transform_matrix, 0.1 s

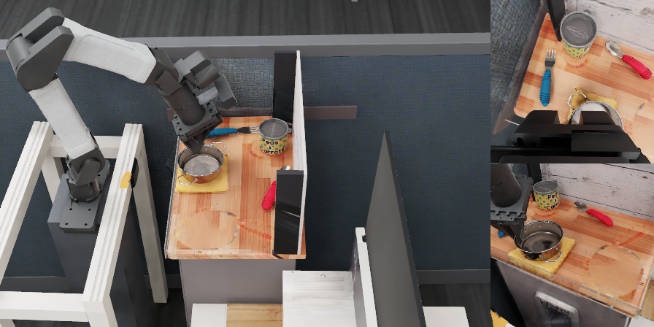R 226 118 37, 38 14 -91, 34 -94 0, 7. Camera 391 -950 1093, -3 70 -72, 100 4 -1
matrix: 0.861 0.338 0.379 0.226 0.308 -0.941 0.139 0.118 0.404 -0.003 -0.915 0.037; gripper: 0.007

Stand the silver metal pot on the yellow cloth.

matrix: 0.864 0.334 0.377 0.224 0.308 -0.943 0.129 0.117 0.398 0.005 -0.917 0.034; gripper: 0.000
